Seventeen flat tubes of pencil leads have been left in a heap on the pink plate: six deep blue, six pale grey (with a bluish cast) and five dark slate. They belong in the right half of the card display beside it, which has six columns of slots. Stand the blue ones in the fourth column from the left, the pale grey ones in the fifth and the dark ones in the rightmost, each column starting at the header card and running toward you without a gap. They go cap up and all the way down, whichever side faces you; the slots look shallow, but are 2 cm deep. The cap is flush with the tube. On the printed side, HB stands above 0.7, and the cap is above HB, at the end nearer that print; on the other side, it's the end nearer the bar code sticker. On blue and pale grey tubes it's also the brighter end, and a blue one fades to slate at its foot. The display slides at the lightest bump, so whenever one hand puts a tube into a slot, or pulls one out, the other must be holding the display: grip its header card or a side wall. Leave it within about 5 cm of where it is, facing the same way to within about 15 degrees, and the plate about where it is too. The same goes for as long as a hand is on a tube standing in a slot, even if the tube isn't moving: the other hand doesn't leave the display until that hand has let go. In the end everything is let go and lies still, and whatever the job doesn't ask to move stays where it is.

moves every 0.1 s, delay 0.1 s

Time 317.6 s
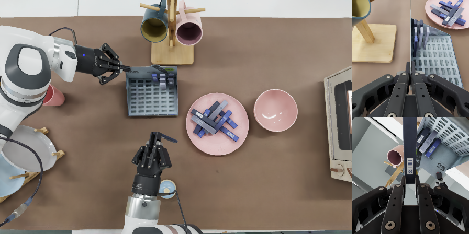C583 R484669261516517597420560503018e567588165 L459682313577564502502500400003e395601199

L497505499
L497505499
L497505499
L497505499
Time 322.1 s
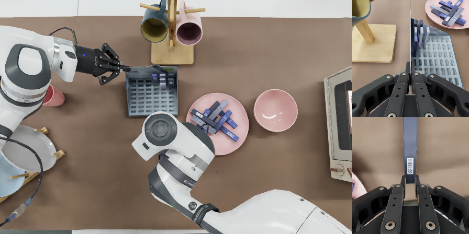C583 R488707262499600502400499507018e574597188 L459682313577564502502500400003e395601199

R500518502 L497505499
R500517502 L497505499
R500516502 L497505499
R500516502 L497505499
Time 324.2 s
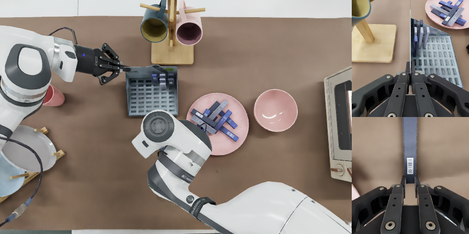C583 R488712263500600500400500508021e572600191 L459682313577564502502500400003e395601199

R500499500500500500520 L497505499
R500499500500500500507 L497505499
L497505499
L497505499
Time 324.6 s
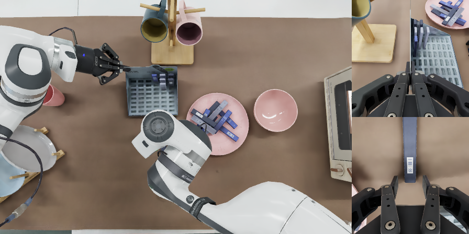C583 R488712263500600500400500508045e573600191 L459682313577564502502500400003e395601199

L497505499
L497505499
L497505499
L497505499
L497505499
R500494500495499500500 L497505499
R500488500490499501500 L497505499
R498488501485499502500 L497505499
R495493501481499504500 L497505499
R493501502481499506500 L497505499
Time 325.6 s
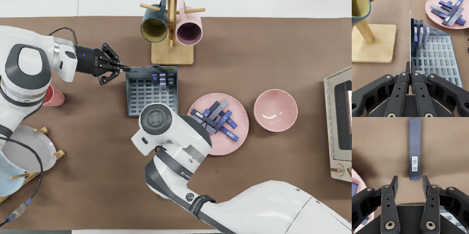C583 R490708262504600494400504508045e573600192 L459682313577564502502500400003e395601199

R490507503482499506500 L497505499
R488513502485498507500 L497505499
R487514501488498506500 L497505499
R487512499491498506500 L497505499
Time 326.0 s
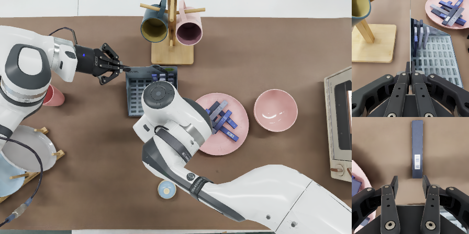C583 R491708263503598481400505509045e572605197 L459682313577564502502500400003e395601199

R489510498493498506500 L497505499
R490509497495498506500 L497505499
R491509496495499506500 L497505499
R491509496496499506500 L497505499
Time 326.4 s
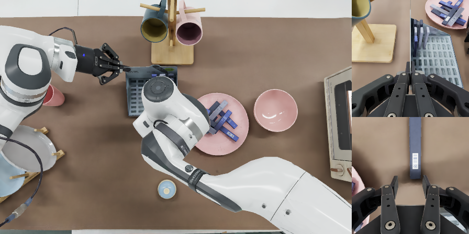C583 R490711264503597478400505508045e572608200 L459682313577564502502500400003e395601199

R491507497496499506500 L497505499
R491506497496499506500 L497505499
R491505498496499506500 L497505499
R491505498496499506500 L497505499
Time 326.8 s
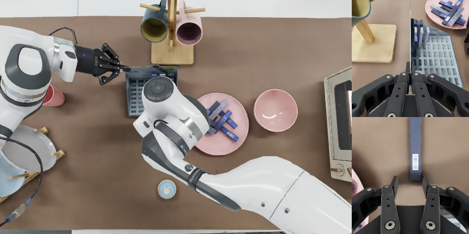C583 R490712263503597477400505508045e572609200 L459682313577564502502500400003e395601199

R491505498496499506500 L497505499
R492505500497499505500 L497505499
R494503501499499503500 L497505499
R496502501 L497505499
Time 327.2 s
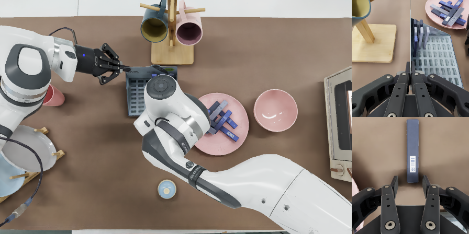C583 R488713263500597475400502507045e572609201 L459682313577564502502500400003e395601199

R497500500 L497505499
L497505499
L497505499
L497505499
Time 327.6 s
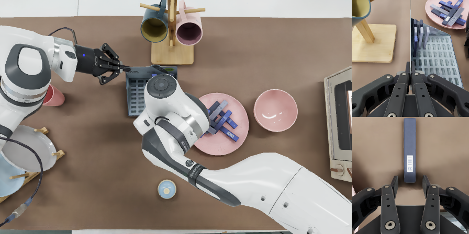C583 R487713263498597474400500507045e572610201 L459682313577564502502500400003e395601199

L497505499
L497505499
L497505499
R501500500500500500460 L497505499
R501500500500500500460 L497505499
R501500500500500500460 L497505499
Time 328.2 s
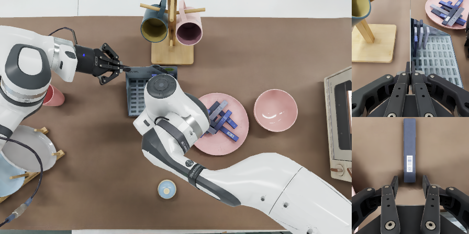C583 R487713263498597474400500507037e572610201 L459682313577564502502500400003e395601199

R502501499500500500471 L497505499
R502501499500500500483 L497505499
R502501499500500500483 L497505499
R502501499500500500483 L497505499
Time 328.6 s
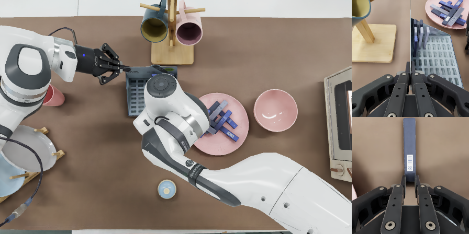C583 R487713263498597474400500507018e572610201 L459682313577564502502500400003e395601199

R502501499 L497505499
R502501499 L497505499
R502501499 L497505499
R502501499 L497505499
R502491499 L497505499
R502481499 L497505499
R502465499503499499490 L497505499
R502449499506498499490 L497505499
R502446498513495498490 L497505499
R503449495519493496490 L497505499
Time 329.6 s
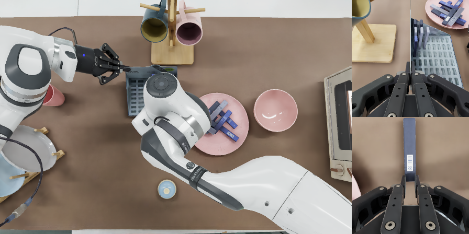C583 R486707264497597477400498507018e572607199 L459682313577564502502500400003e395601199

R506460494524491494490 L497505499
R508470494528491492490 L497505499
R509476494529491491490 L497505499
R509477495529492491490 L497505499
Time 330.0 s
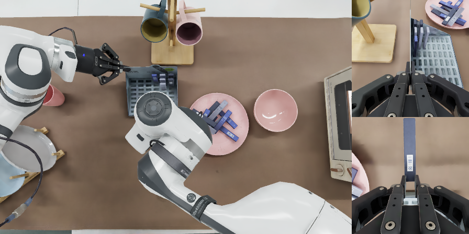C583 R484696264499600497400499497018e574598190 L459682313577564502502500400003e395601199

R509477497529493491490 L497505499
R508476500529494492490 L497505499
R508474501530494492490 L497505499
R507473501530494492490 L497505499
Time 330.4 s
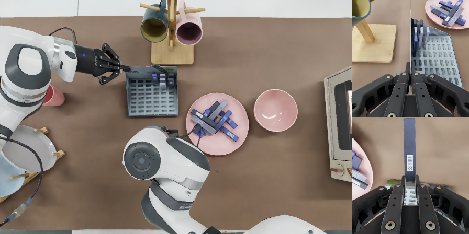C583 R484692262504597522401507488018e574591180 L459682313577564502502500400003e395601199

R506472501530494491490 L497505499
R505471500529494491490 L497505499
R503470501529494492490 L497505499
R502469502529494492490 L497505499
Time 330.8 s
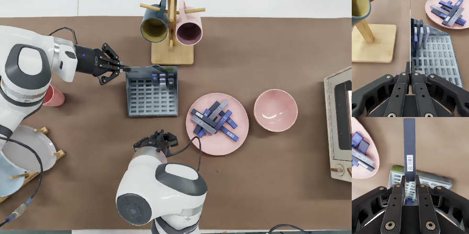C583 R485688262510588547403520483018e574588173 L459682313577564502502500400003e395601199

R501469502529495492490 L497505499
R501468502530495492490 L497505499
R501466502530496491490 L497505499
R501464502530496491490 L497505499
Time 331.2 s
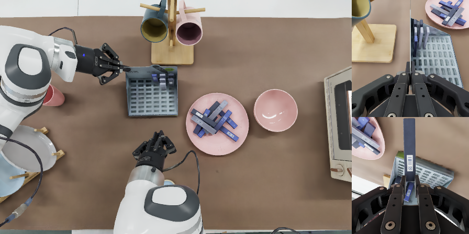C583 R485685261513573567407533482018e573587169 L459682313577564502502500400003e395601199

R500462502530496491490 L497505499
R499461502531496491490 L497505499
R498461502531496492490 L497505499
R496461502531496492490 L497505499
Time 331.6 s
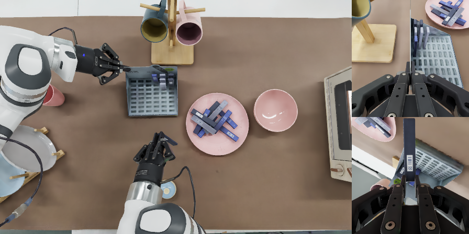C583 R486680260517553583413548487018e571586166 L459682313577564502502500400003e395601199

R493462502531496492490 L497505499
R491464503530496492490 L497505499
R489472503523496496490 L497505499
R487479504516497500490 L497505499
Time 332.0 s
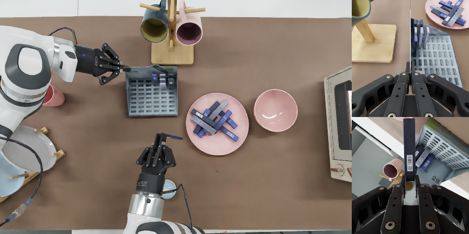C583 R487674259519529594420560497018e569587165 L459682313577564502502500400003e395601199

R487481506511498502490 L497505499
R488480507509498503490 L497505499
R487480506509498504490 L497505499
R486480505509498504490 L497505499
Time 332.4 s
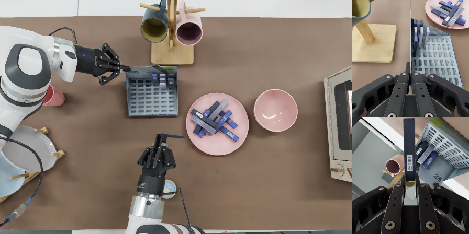C583 R487673260519524595422562500018e568587165 L459682313577564502502500400003e395601199

R488484504507499503490 L497505499
R490489503504499502490 L497505499
R493495503 L497505499
R496500503 L497505499
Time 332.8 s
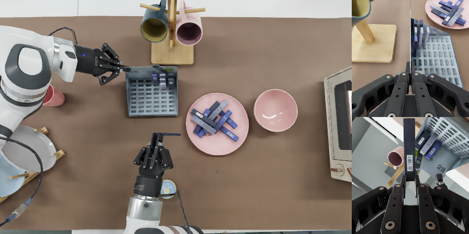C583 R485669260516518597420560502018e567587165 L459682313577564502502500400003e395601199

R499502502 L497505499
R500503501 L497505499
L497505499
L497505499
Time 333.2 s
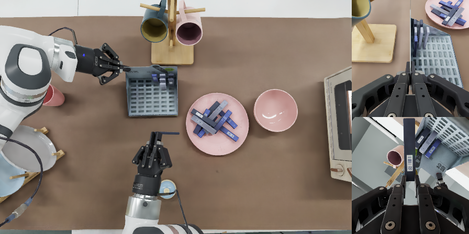C583 R484669261516518597420560502018e567588165 L459682313577564502502500400003e395601199

L497505499
L497505499
L497505499
R504495510502499508490 L497505499
R508491520504498515490 L497505499
R513488530505497521490 L497505499
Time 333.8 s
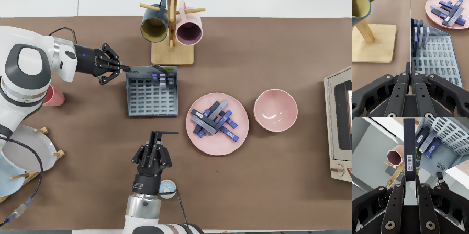C583 R484668262516517597418557503018e567588166 L459682313577564502502500400003e395601199

R517488534504496523490 L497505499
R520486534504496524490 L497505499
R522484532504496524490 L497505499
R522482528504495524490 L497505499
